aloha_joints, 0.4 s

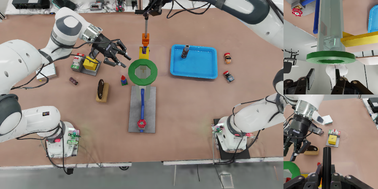R joints 22 -3 17 -97 33 120 -56, 432 -18 531, 4 63 -78, 100 -6 1, 17. L joints 10 -20 -39 -134 -75 96 -61, 268 84 391, -44 -77 -47, 87 -49 0, 41. Camera -194 11 1120, 37 1 -93, -3 -100 -2
[0.169, -0.353, -0.685, -2.336, -1.312, 1.680, -1.063, 0.49, 0.391, -0.059, 0.305, -1.701, 0.578, 2.098, -0.974, 0.21]

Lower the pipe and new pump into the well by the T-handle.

[0.169, -0.353, -0.685, -2.336, -1.312, 1.680, -1.063, 0.48, 0.368, 0.021, 0.276, -1.494, 0.499, 1.981, -0.865, 0.00]
